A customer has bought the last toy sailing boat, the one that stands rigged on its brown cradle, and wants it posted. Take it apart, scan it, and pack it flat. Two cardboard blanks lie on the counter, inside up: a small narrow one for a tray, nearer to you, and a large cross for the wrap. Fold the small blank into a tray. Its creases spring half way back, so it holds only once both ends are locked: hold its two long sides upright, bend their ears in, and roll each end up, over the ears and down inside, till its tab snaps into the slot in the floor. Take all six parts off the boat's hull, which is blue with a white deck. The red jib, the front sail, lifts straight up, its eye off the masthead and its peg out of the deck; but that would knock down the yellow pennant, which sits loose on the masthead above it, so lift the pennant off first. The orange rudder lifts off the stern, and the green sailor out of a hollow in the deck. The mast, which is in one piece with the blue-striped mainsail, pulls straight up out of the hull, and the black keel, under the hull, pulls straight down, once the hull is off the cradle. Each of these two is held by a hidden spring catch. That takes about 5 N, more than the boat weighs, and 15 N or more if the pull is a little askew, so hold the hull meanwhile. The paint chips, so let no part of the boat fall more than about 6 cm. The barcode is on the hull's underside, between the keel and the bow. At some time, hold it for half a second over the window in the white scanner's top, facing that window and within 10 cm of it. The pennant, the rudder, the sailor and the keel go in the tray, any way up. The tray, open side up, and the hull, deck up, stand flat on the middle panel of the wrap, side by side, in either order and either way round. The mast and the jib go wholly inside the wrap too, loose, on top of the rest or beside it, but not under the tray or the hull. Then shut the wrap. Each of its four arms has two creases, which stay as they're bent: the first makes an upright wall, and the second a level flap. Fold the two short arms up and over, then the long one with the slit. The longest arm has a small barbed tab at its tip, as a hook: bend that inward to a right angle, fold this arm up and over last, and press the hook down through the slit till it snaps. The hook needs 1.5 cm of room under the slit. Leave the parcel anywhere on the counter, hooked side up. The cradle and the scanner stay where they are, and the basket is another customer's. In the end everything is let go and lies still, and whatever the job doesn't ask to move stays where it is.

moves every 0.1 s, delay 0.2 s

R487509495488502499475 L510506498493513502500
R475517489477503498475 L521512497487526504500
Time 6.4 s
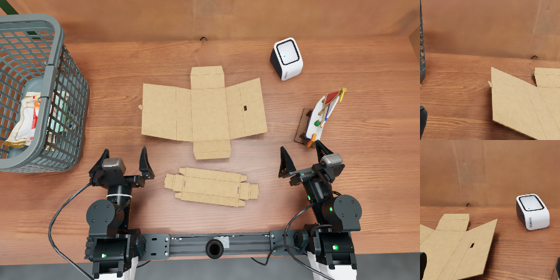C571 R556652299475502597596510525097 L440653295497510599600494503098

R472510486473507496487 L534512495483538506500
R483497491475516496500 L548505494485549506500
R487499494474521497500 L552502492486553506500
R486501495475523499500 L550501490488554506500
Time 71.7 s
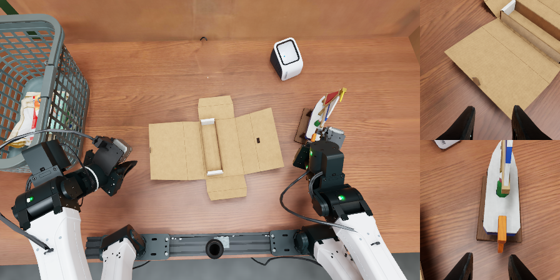C571 R572670304524564573594503467027 L445653288544572554578500437027

R508506497499504498500
R507505497499503498500
R504503498
R502501499
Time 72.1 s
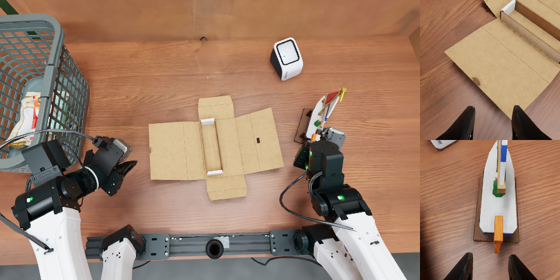C571 R573670304525564572594502466027 L445653288544572554578500437027

hold
hold
hold
hold
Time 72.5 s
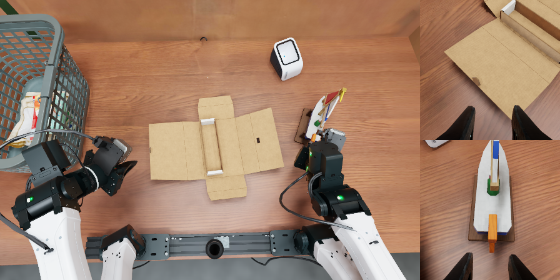C571 R574671303528564572593500464027 L445653288544572554578500437027

R501504504
R503507508500501501500
R504510509
R503512508
R502512507
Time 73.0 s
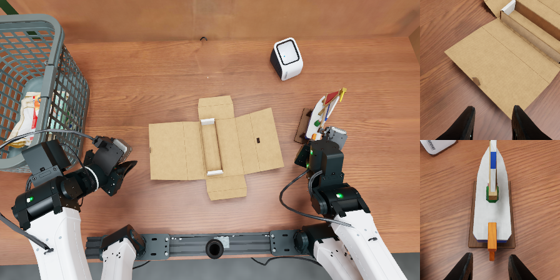C571 R575671306529563572593501462027 L445653288544572554578500437027

R501510508
R500511508499497500500
R499512509498497500500
R498509505498497500500
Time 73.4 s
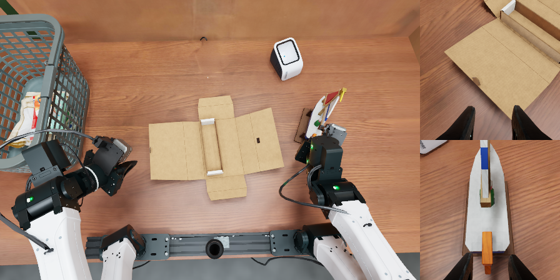C571 R578674309531563572592501460027 L445653288544572554578500437027

R497506502498497501500
R497502501499497501500
R497501501499497501500
R496501501499497501500
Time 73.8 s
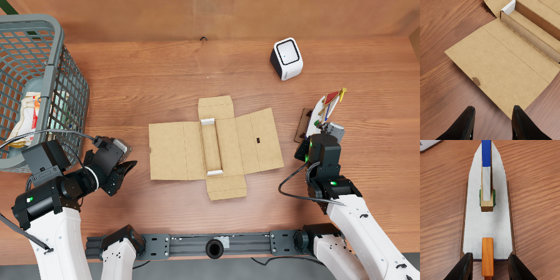C571 R578677310531563571592500460027 L445653288544572554578500437027

R496501501500497501500
R497501501
R498501500
hold
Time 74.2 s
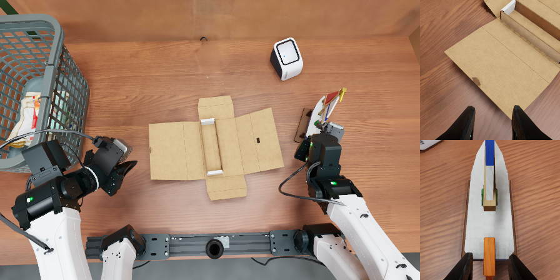C571 R578677311529563571592500462027 L445653288544572554578500437027

hold
hold
hold
hold
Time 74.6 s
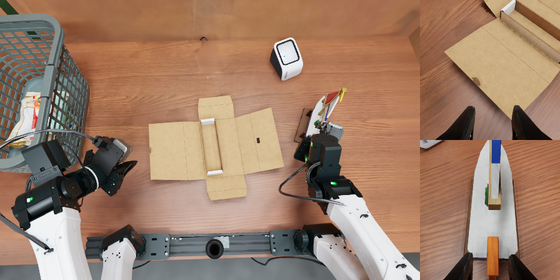C571 R577677310528564572593501463027 L445653288544572554578500437027

hold
R500499500500500500480
R500499500500500500480
R500498501500500500492
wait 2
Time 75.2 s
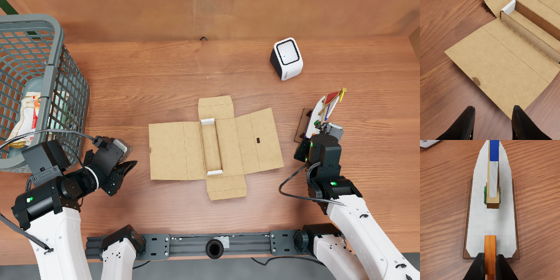C571 R577677310528564571593501463009 L445653288544572554578500437027

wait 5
R500495501
R500492502
R501490503
R501487505
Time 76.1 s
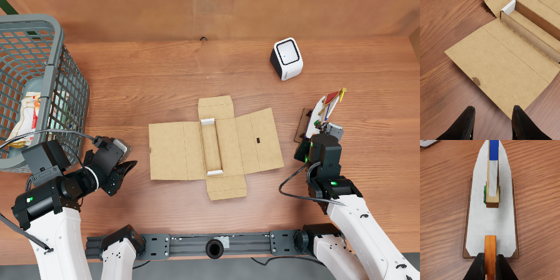C571 R577677310528565571593500463009 L445653288544572554578500437027

R501484506
R500481506503500500500
R500479505504500500500
R500478505504500500500
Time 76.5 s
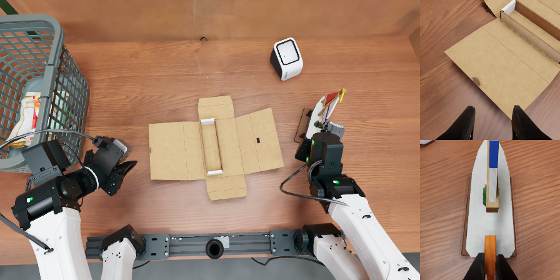C571 R578676310528566569593499463009 L445653288544572554578500437027

R499476504504500500500
R499474503503500500500
R499479504504501500500
R499484505504501500500
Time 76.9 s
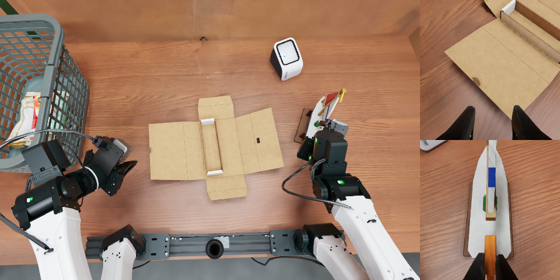C571 R578672310528566570593499463009 L445653288544572554578500437027

R497484497503501500500
R494479489503501500500
R483471487501499503500
R474468488499497505500
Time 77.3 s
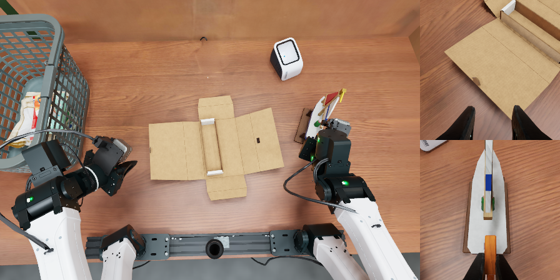C571 R577669307528567568593498464009 L445653288544572554578500437027

R454473496490492510500
R439480501483487515500
R425485506477484519500
R417493504472482522500
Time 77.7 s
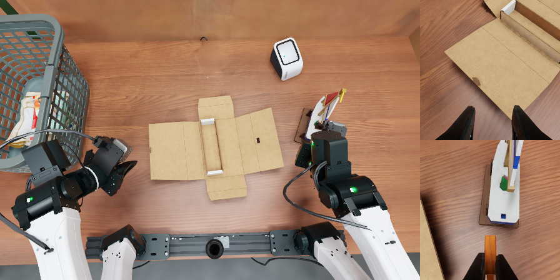C571 R567662301519576561596498472009 L445653288544572554578500437027

R413494502470481524500
R411494501470480525500
R413503498470480524500
R416511496471480524500
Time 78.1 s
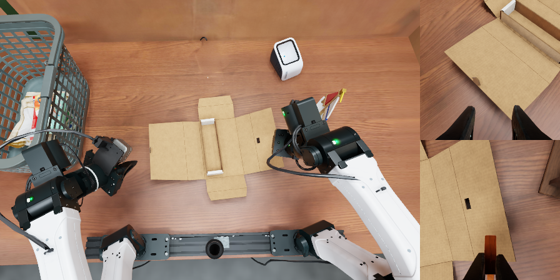C571 R544660301496595532599508491009 L445653288544572554578500437027

R425522494473482521500
R432528493476483519500
R439531492478483517500
R442533492479484517500
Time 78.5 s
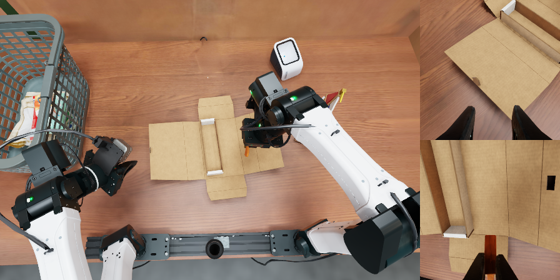C571 R524664302476597503597524501009 L445653288544572554578500437027

R443533492479484516500
R444534491479484516500
R458521493486489513500
R474509493492493510500
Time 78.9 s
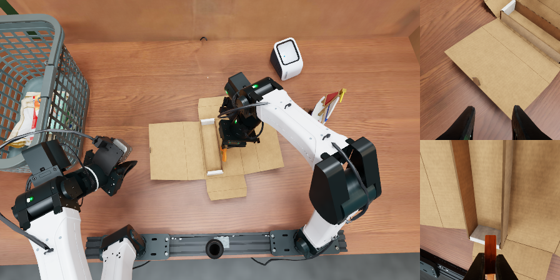C571 R508676301465590476592538508009 L445653288544572554578500437027

R485497496497496507500
R489496498499497505500
R491499497499498503500
R492501496498498502500
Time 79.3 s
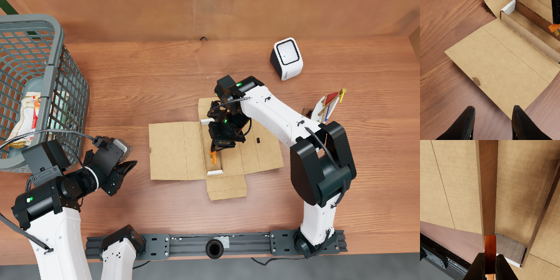C571 R499681300460584463588547511009 L445653288544572554578500437027

R493502497
R496502497
R499502498
hold
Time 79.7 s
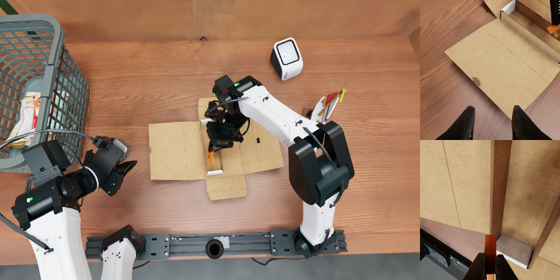C571 R497680300458582461586549512009 L445653288544572554578500437027

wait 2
R500506498
R500512495
R501516495
R503520493
R503520495
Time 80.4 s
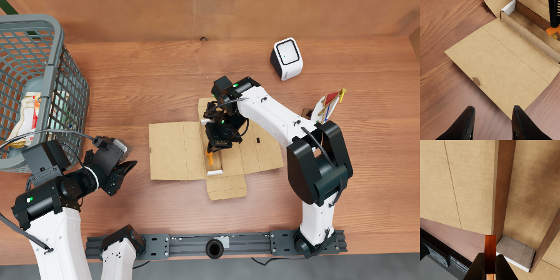C571 R497681299458582461586550512009 L445653288544572554578500437027

R504521495
R503521495
R504521494
R504516494
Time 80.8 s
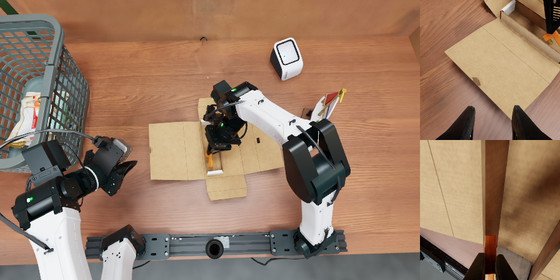C571 R496686299458582461586550513009 L445653288544572554578500437027

R504511494
R503507496
R503506496
R503505497
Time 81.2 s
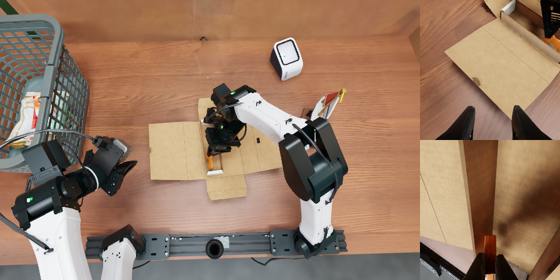C571 R497689299458582461586550512009 L445653288544572554578500437027

R502503498
hold
hold
hold
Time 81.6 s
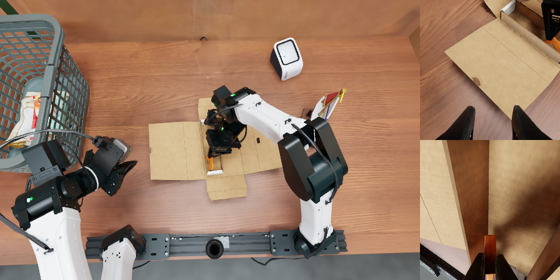C571 R497690298459582460586549512009 L445653288544572554578500437027

R500501500500501500513
R500500500500501500513
R501500500500500500508
hold
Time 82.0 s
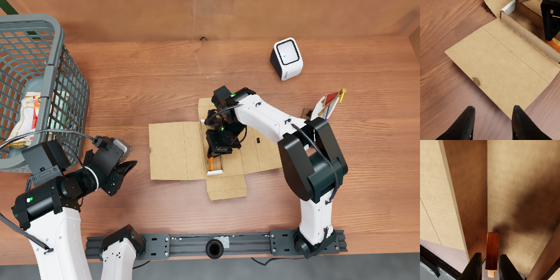C571 R497691298459582460586549511017 L445653288544572554578500437027

hold
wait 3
R500488500
R500477500
R500466502502501500500
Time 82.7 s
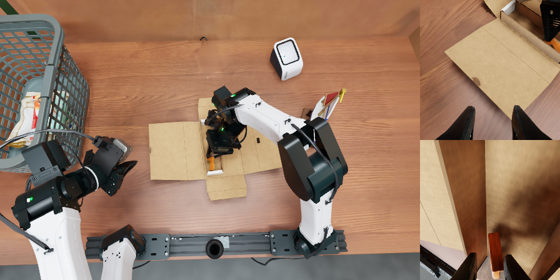C571 R497691297459582460587549511021 L445653288544572554578500437027

R497455508506501502500
R512448511515505500500
R527444512524510496500
R547446510530515490500
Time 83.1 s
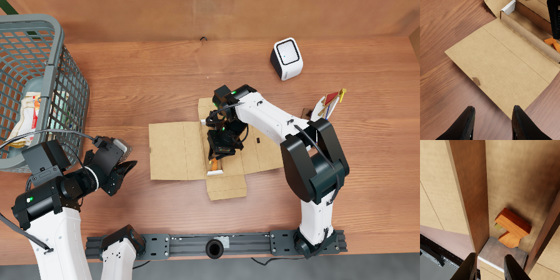C571 R499687295461581456588547508021 L445653288544572554578500437027

R559453509532519486500
R569461511532522483500
R572464511533524481500
R576471512535525480500
